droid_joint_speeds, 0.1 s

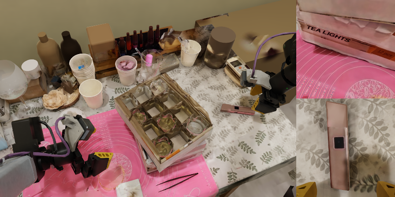R joints -28 109 77 -57 -23 -90, 337 -377 58, 18 34 -92, 89 -46 0, 51. L joints -2 98 45 -5 61 46, 326 114 84, 22 -89 -41, -94 -30 16, 93. Camera 14 77 693, 55 -17 -82, -30 -95 0

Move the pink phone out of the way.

[0.00, 0.00, 0.00, 0.00, -0.01, -0.02, 0.46, -0.06, 0.15, 0.02, 0.20, 0.07, 0.02, 0.00]
